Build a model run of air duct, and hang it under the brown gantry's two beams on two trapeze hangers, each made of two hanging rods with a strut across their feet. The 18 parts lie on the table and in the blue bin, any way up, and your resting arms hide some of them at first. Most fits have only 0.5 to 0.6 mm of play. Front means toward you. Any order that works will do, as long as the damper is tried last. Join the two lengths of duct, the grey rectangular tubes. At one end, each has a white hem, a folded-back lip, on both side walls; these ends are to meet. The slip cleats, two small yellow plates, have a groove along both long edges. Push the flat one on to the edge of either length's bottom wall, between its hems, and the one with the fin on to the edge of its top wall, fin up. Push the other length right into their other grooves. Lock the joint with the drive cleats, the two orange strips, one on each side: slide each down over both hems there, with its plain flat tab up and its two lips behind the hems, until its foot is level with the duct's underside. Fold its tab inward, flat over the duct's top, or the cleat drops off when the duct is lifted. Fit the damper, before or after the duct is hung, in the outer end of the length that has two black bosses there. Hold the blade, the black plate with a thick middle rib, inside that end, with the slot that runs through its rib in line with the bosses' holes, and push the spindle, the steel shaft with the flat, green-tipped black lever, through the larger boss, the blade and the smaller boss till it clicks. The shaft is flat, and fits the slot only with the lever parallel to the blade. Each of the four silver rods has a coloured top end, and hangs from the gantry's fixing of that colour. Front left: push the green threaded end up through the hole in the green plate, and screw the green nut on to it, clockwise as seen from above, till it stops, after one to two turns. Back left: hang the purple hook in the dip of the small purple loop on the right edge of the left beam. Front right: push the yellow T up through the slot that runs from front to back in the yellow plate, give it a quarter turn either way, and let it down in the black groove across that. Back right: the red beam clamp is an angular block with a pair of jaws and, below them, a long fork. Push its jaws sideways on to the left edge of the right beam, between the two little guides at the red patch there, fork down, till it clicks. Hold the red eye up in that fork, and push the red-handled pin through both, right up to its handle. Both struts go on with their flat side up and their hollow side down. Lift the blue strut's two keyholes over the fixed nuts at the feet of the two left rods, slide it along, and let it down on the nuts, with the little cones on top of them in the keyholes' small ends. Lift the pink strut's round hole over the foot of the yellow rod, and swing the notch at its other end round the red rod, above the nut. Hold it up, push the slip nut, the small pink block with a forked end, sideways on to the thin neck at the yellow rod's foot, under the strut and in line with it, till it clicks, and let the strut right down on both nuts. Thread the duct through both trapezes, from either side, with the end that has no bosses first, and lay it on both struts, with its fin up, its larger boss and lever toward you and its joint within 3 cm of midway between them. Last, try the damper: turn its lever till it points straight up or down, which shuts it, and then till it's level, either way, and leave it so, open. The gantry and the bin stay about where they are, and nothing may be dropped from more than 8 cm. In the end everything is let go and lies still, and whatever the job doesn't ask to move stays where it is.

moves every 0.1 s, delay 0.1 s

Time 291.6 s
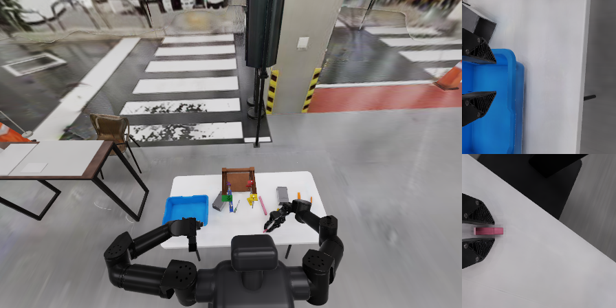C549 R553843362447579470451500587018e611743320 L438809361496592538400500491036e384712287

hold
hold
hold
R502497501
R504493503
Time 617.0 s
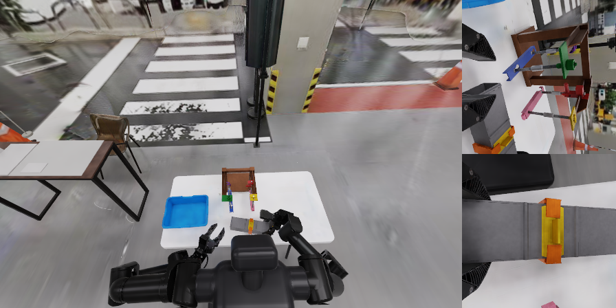C549 R550823359462592506517501598072e611764282 L477796353545534583588500452044e385726270

R532488502
R532490503500499499490
R530490504500498500490
R533490504500497500490
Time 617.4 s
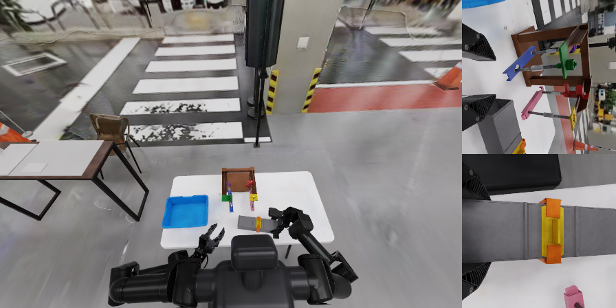C549 R561818360460592504513501599072e618759280 L477796353545534583588500452044e385726270

R534492506
R532493507500499500490
R534493507500498500490
R534494508e516484501
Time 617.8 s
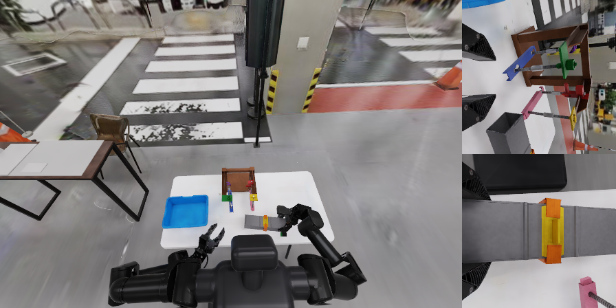C549 R572815362460592503510501599072e623755279 L477796353545534583588500452044e385726270

R533493507500499500490e515483502
R534492508500498500490
R533493509
R531493512500499500490
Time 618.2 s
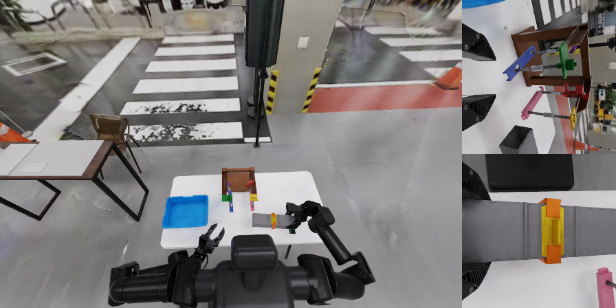C549 R586811365460592503508500600072e628748281 L477796353545534583588500452044e385726270

R532492516500497500490
R526493515
R516495522500499500490e503490520
R510496529e498492531
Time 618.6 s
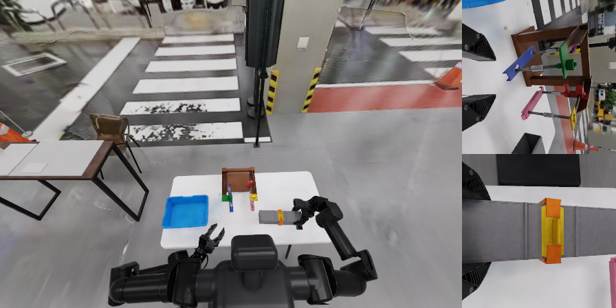C549 R595809371460592500504501600072e630746286 L477796353545534583588500452044e385726270

R510496528501499500490
R507496528499497502490
R506497531497496503490
R506496529499498503490
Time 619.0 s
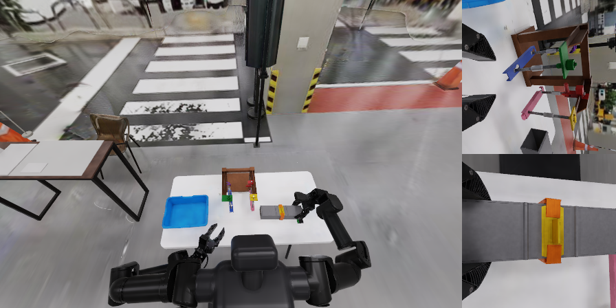C549 R598808383458591497499503600072e626744298 L477796353545534583588500452044e385726270

R504497530499498503490e487489537
R502500533497497503490e480485547
R501498530498497502490
R498499526500500500490
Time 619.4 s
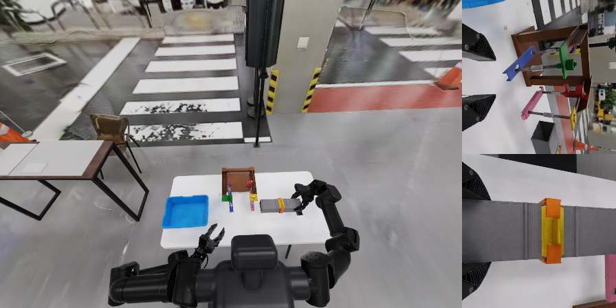C549 R598807394455589493494505600072e619741313 L477796353545534583588500452044e385726270

R497501523501502498490
R494500521
R495499517502501499490
R497500514e495491511
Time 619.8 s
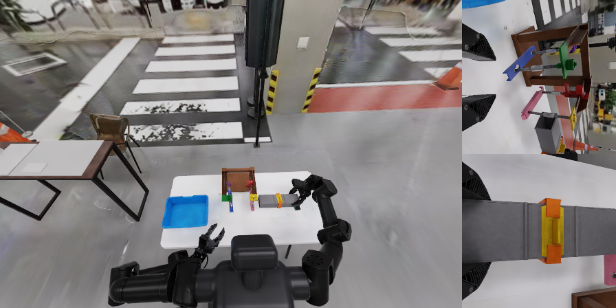C549 R596808402457590495496503600072e613738321 L477796353545534583588500452044e385726270

R498501510501500499490e497491509
R500500507501500498490
R498499507501501498490
R497500508
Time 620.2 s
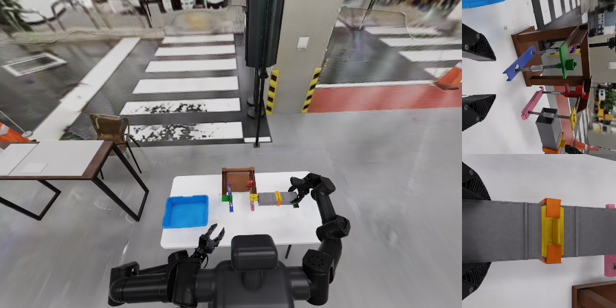C549 R596808405458591497497502600072e612736324 L477796353545534583588500452044e385726270

R496499509501501499490
R497499508502501499490
R498500505
R499500502
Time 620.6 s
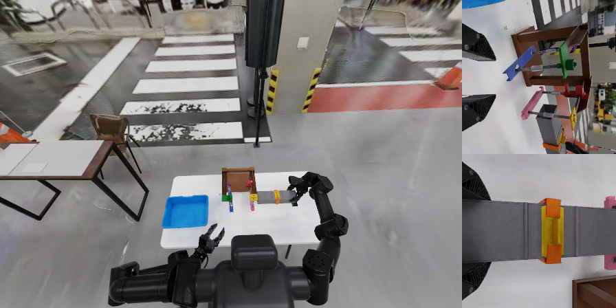C549 R594808408459591499497500600072e611736325 L477796353545534583588500452044e385726270

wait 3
R498500501
R496500501
R493499501
R492500501
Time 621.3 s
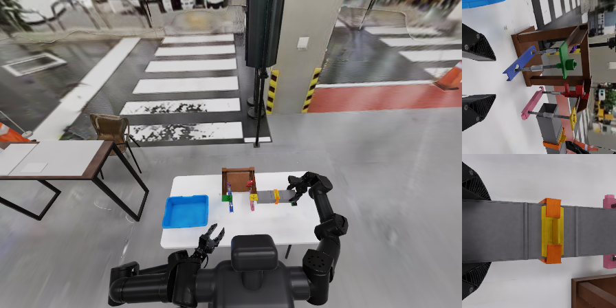C549 R593808408460591499498500600072e610736325 L477796353545534583588500452044e385726270

R493500501
R493500500
R492500500
R493500500
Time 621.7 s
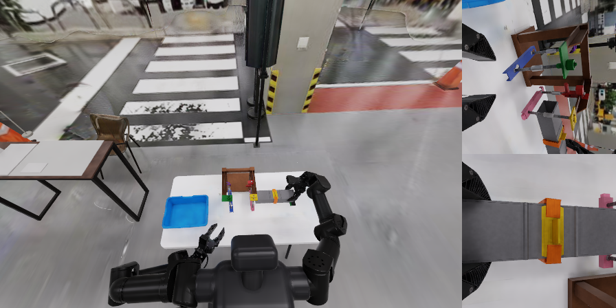C549 R590807409460591499498500600072e610737325 L477796353545534583588500452044e385726270

R493501500
R492501500
R492501499e503497499
R492500500e504497499
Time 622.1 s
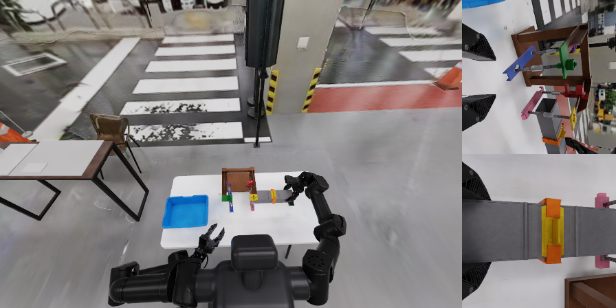C549 R587808409459591499498500600072e610737325 L477796353545534583588500452044e385726270

R495500499
R493499500
R493500500
R493501499
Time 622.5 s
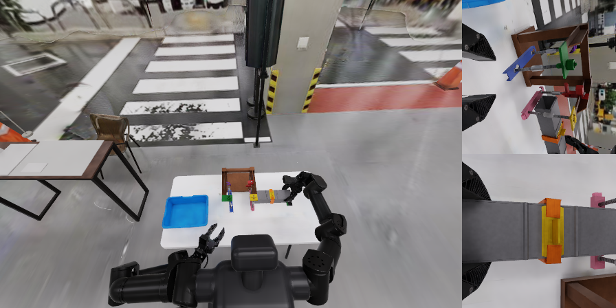C549 R585807409460591499498500600072e611737324 L477796353545534583588500452044e385726270

R493500499
R492500499
R492500500
R492501500
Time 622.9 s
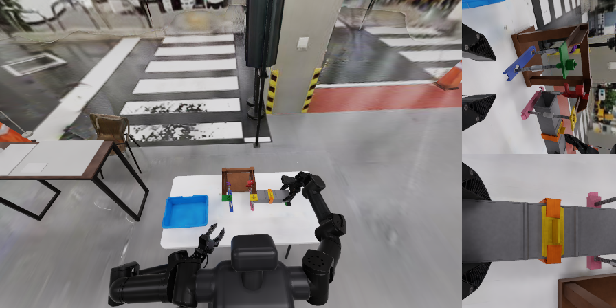C549 R582807409460591499498500600072e611737324 L477796353545534583588500452044e385726270

R492501500
R492501499
R492501499
R493501499
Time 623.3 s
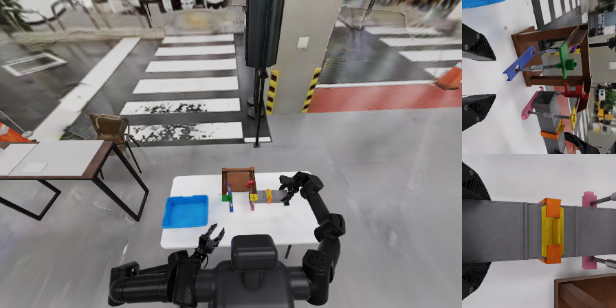C549 R580807409460591499498500600072e610738324 L477796353545534583588500452044e385726270

R492501499e502497501
R492500500e502497501
R494499500
R494499500
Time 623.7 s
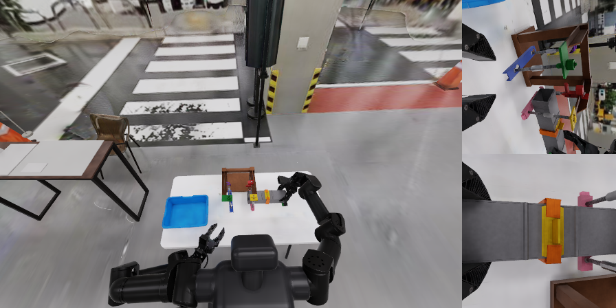C549 R577808408460591499498500600072e610737324 L477796353545534583588500452044e385726270

R493500500
R492501499
R491501499
R492500499
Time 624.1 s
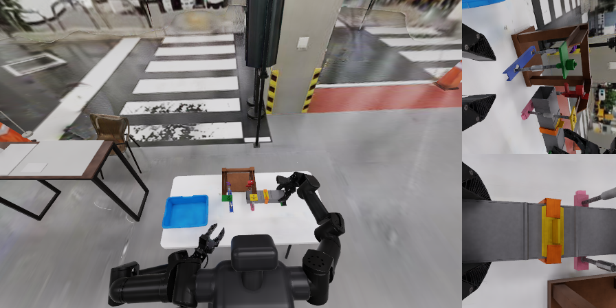C549 R574807408460591499498500600072e610738324 L477796353545534583588500452044e385726270

R492500500
R492501500
R492501499
R493500499
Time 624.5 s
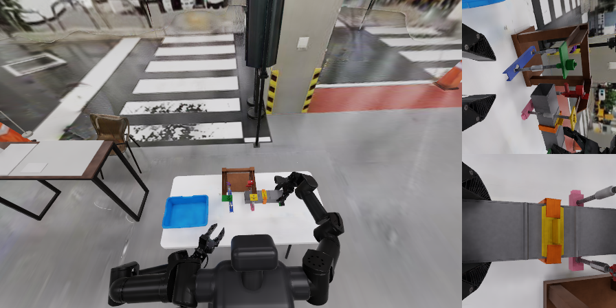C549 R572807408459591499498500600072e609738325 L477796353545534583588500452044e385726270

R493500499
R492500500
R492501500
R492501499
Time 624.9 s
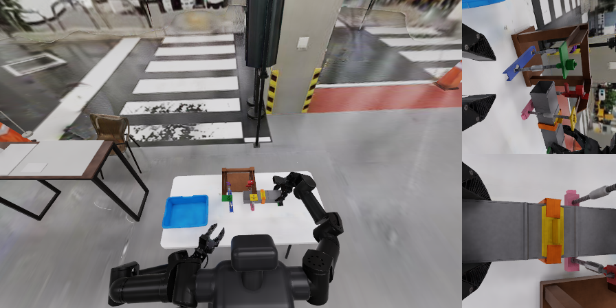C549 R569807408460591499498500600072e609739325 L477796353545534583588500452044e385726270

R492500499
R492500499
R492501500
R493501500
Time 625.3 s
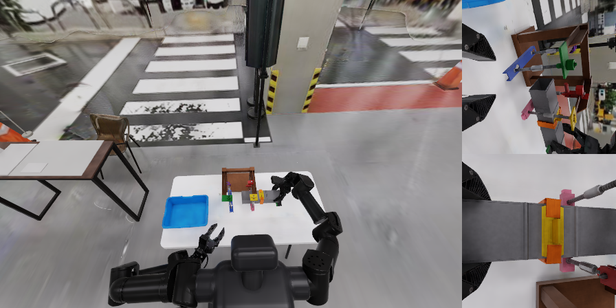C549 R566807408460591499498500600072e608739325 L477796353545534583588500452044e385726270

R492501499
R492500500
R492500499
R492500499
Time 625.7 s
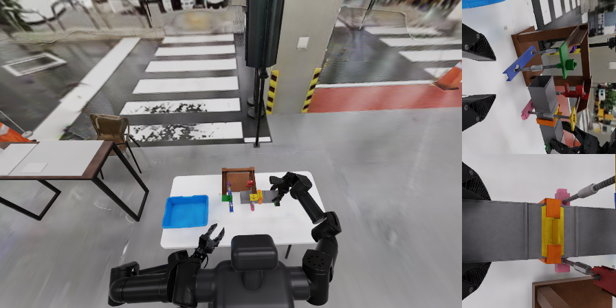C549 R564807408460591499498500600072e607740325 L477796353545534583588500452044e385726270

R492500500
R492501499
R493500500
R494500500
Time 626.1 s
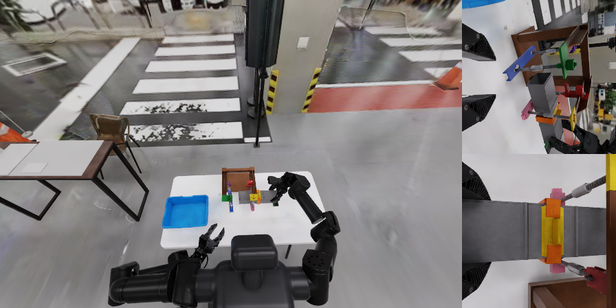C549 R561807408460591499498500600072e606740326 L477796353545534583588500452044e385726270

R496500500
hold
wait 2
R497500500
R496500500
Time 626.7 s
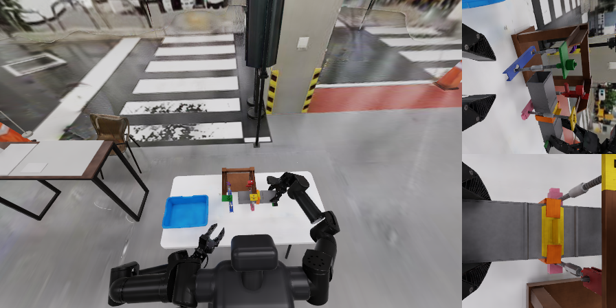C549 R560808408460591499498500600072e606740326 L477796353545534583588500452044e385726270

R493500500
R493500500
R493499500
R494499500
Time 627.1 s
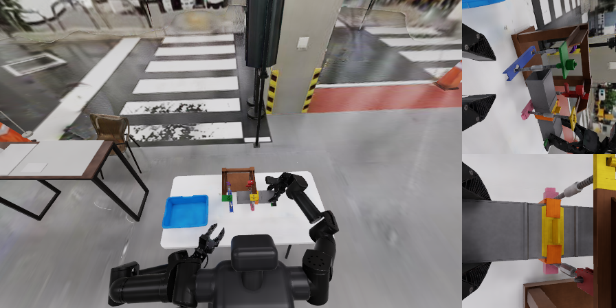C549 R558808408459591499498500600072e605741326 L477796353545534583588500452044e385726270

R493500500
R493500500
R493500500
R493500500
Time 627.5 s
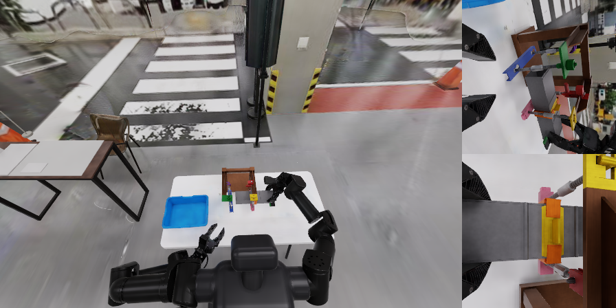C549 R556808408460591499498500600072e604741326 L477796353545534583588500452044e385726270

R494499500
R494499500
R493500500
R493500500
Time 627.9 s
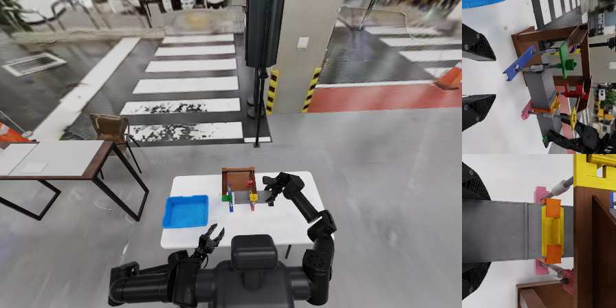C549 R553808408460591499498500600072e603741327 L477796353545534583588500452044e385726270

R493500500
R493500500
R493499500
R494499500
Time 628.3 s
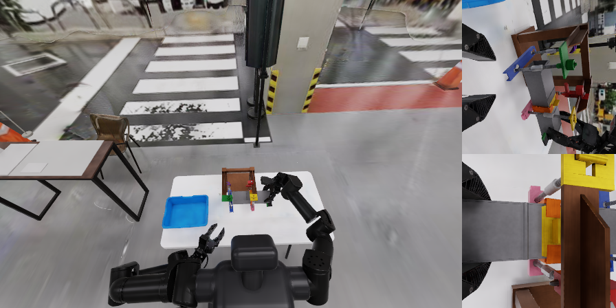C549 R550808408459591499498500600072e602742327 L477796353545534583588500452044e385726270

R493500500
R493500500
R493500500
R494499500
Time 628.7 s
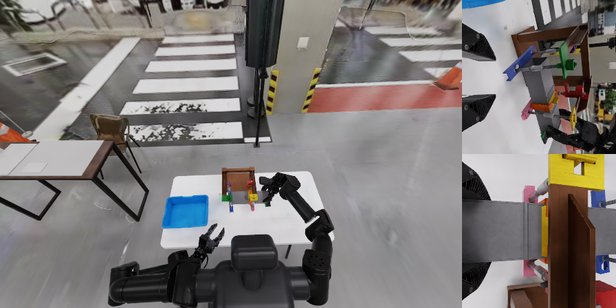C549 R548808408459591499498500600072e601742328 L477796353545534583588500452044e385726270

R494499500
R493500500
R493500500
R493500500
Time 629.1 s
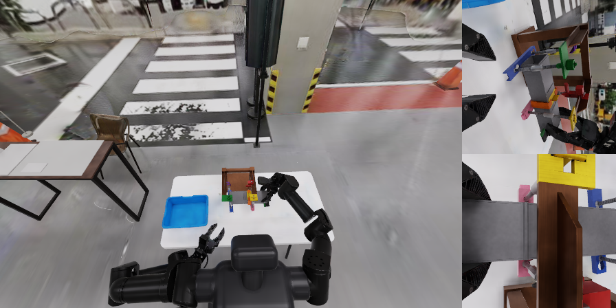C549 R546808408460591499498500600072e599742328 L477796353545534583588500452044e385726270

R494499500
R493500500
R494500500
R493500500
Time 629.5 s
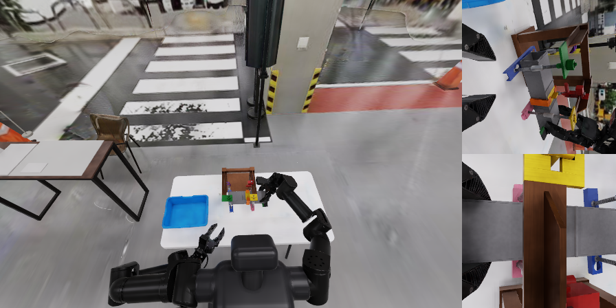C549 R543808407459591499498500600072e598742329 L477796353545534583588500452044e385726270

R493499501
R493499500
R494500500
R494500500
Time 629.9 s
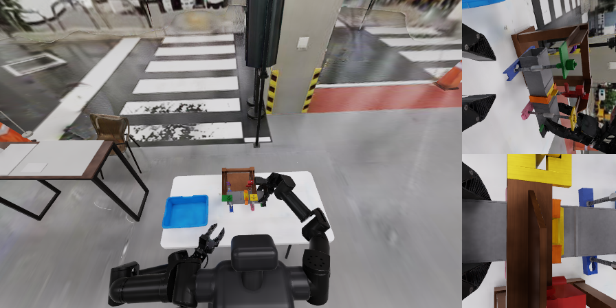C549 R540808407460591499498500600072e597743329 L477796353545534583588500452044e385726270

R493500500
R494500500
R493500500
R494500500
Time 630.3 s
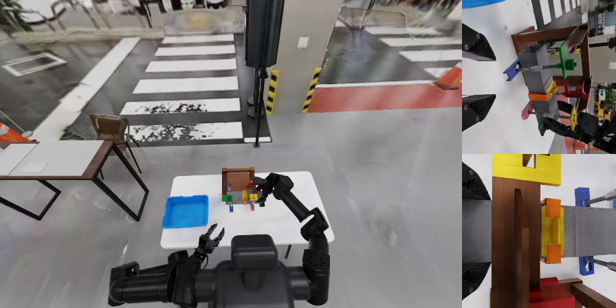C549 R538808407460591499498500600072e595743330 L477796353545534583588500452044e385726270

R493500500
R494501500
R495501500
R498503500
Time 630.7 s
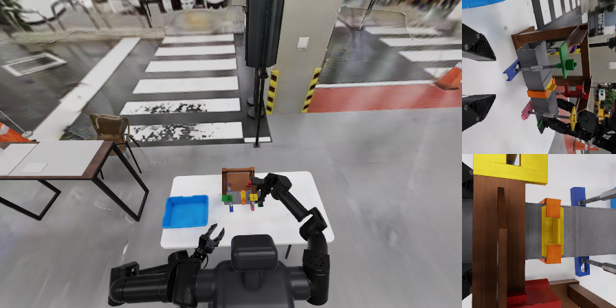C549 R535808407459591499497500600072e594743330 L477796353545534583588500452044e385726270

R499504501
R499504500
R499504500
R500503500
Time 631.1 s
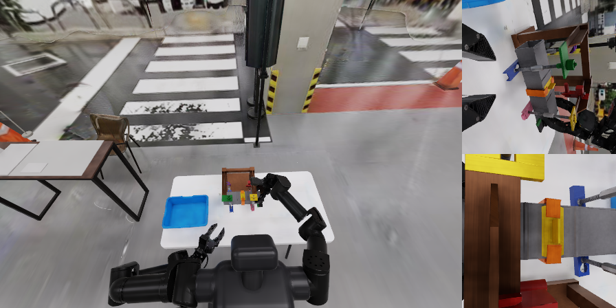C549 R534809408459591499498500600072e593743330 L477796353545534583588500452044e385726270

R501502499
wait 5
R500501500
hold
R500502500
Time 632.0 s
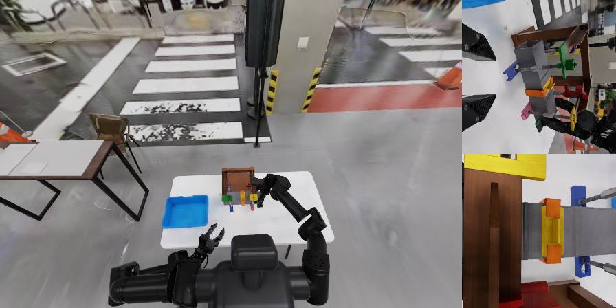C549 R535809407459591499497500600072e593743330 L477796353545534583588500452044e385726270

hold
hold
hold
hold
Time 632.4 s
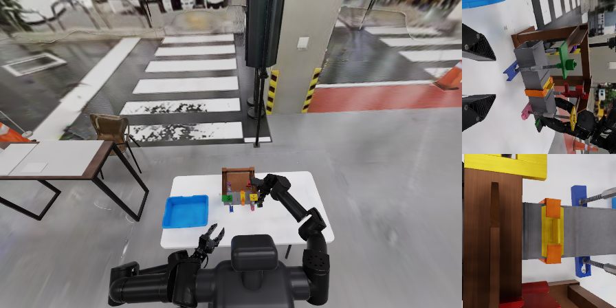C549 R535810407459591499498500600072e593744330 L477796353545534582588500452044e385726270

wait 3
R500500500500500500514
R500500500500500500512
R500500500500500500510
hold
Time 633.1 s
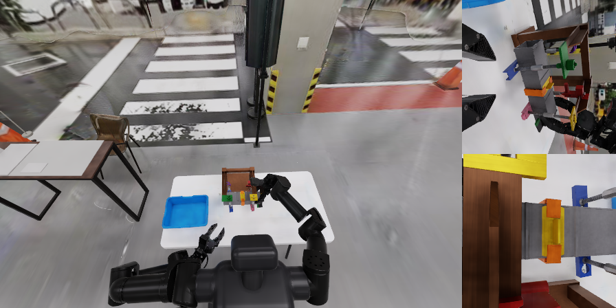C549 R535810407459591499498500600081e593744330 L477796353545534583588500452044e385726270

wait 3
R503497500
R505493500
R509483500
R511476501
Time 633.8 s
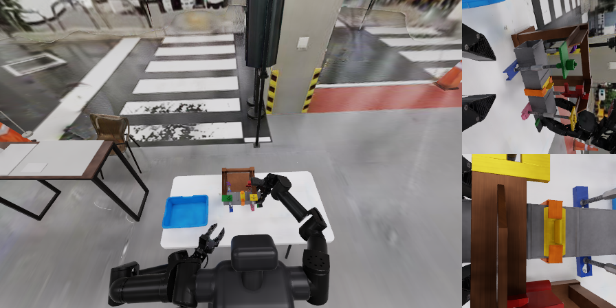C549 R536807407460591498497501600083e595743330 L477796353545534583588500452044e385726270

R513475499
R514477495
R513483488503501499460
R512489482506501499460
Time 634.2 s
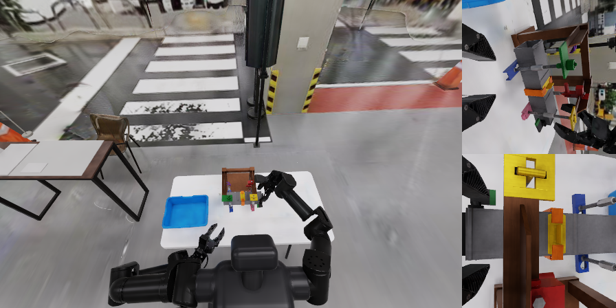C549 R541799406460592500498499600079e601741328 L477796353545534583588500452044e385726270

R506496476512501497460
R504498475516502496464
R498499472517501496476
R499500475517502496486
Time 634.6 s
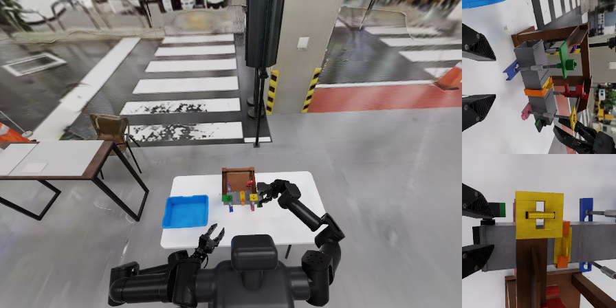C549 R545797398465591522502477597025e612745315 L477796353545534583588500452044e385726270

R497501476517502496495
R498502477518502496500
R498505477517501496500
R498506477516501496500
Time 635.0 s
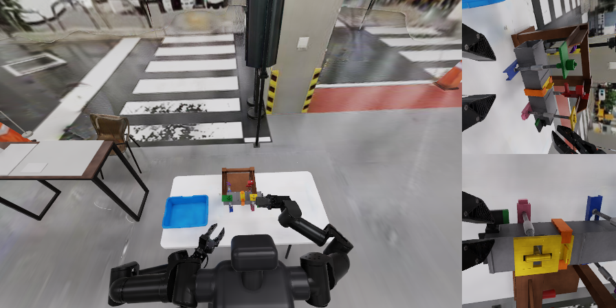C549 R545796391472583548503451587021e619750303 L477796353545534583588500452044e385726270

R498507479516502495500
R498508481517502495500
R497510482516502496500
R499511483516502496500
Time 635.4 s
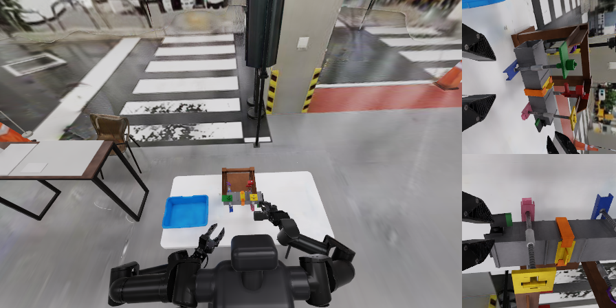C549 R546797386480568570503429570021e620753293 L477796353545534583588500452044e385726270

R498511485516502496500
R498513485515503496500
R500514488516503495500
R500515490516503495500
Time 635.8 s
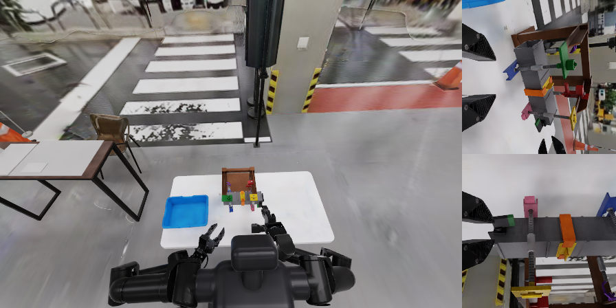C549 R546799383486548587501412548021e618759284 L477796353545534583588500452044e385726270

R501517492516503495500
R501516494516503495500
R501517496516503495500
R501516498515503495500
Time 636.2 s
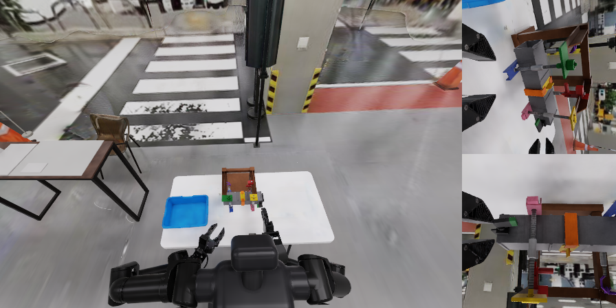C549 R546802382492527596497404527021e612764277 L477796353545534583588500452044e385726270

R502513499509502497500
R502510500506502498500
R502506502508502498500
R501510502509502497500
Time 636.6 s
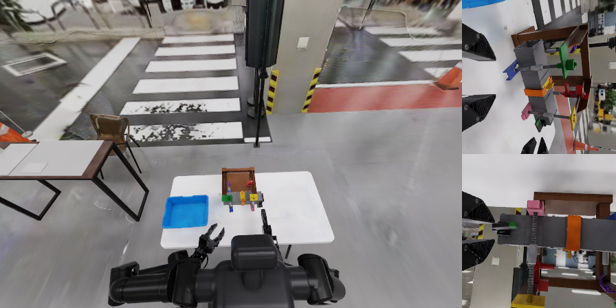C549 R546806382495510599494401510021e605768274 L477796353545534583588500452044e385726270

R502509502506501497500
R502508502505501498500
R502506502506501499500
R501506501503501499500
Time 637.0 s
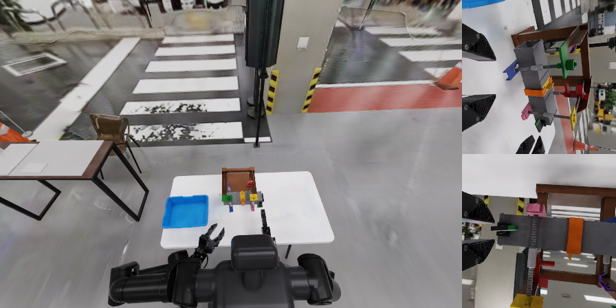C549 R546808383497501600492400501021e601771273 L477796353545534583588500452044e385726270

R502504500
hold
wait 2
R501500503
R501499507500500499500
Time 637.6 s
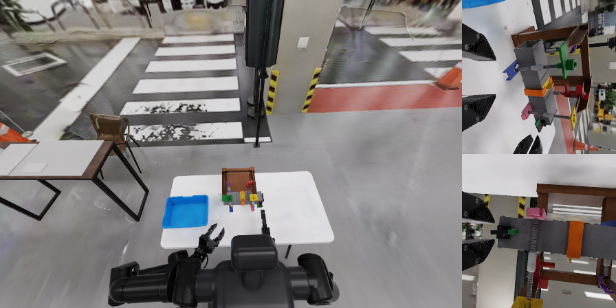C549 R546809383497500600491400500021e599771273 L477796353545534583588500452044e385726270

R500499513499500498500
R499499515500500497500
R499498510
R500500508
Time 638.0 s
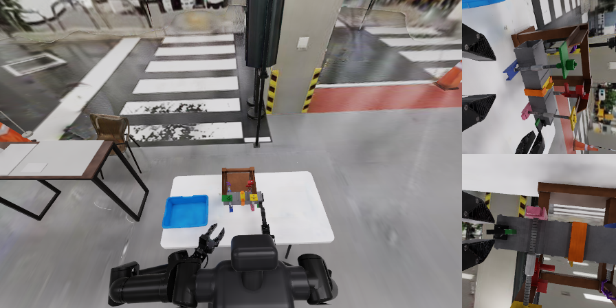C549 R546809388497500600488401500021e598771276 L477796353545534583588500452044e385726270

R500500508
R499500509
R499500508
R500500505
